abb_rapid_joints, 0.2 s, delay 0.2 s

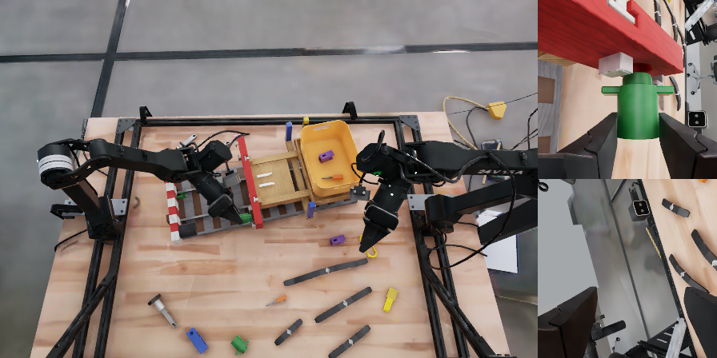R joints -5 61 55 -48 -51 46, -115 -208 255, -74 44 -50, 42 -27 -87, 57. L joints 20 97 45 -4 49 -22, 2 82 94, -57 -63 -53, -60 -12 79, 26. Camera -315 -10 1017, 43 1 -90, -1 -100 -1
T_ROB_R: MoveAbsJ [-5.1,60.6,55.5,-48.3,-51.2,45.6], vmax, fine, tool0;
T_ROB_R: g_MoveTo 57.2;
T_ROB_L: MoveAbsJ [20.1,97.2,45.4,-3.6,48.5,-22.4], vmax, fine, tool0;
T_ROB_L: g_MoveTo 25.6;

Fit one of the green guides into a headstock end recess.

T_ROB_R: g_MoveTo 58.3;
T_ROB_L: MoveAbsJ [20.0,98.6,47.1,-3.7,48.6,-22.2], vmax, fine, tool0;
T_ROB_L: g_MoveTo 0.0;
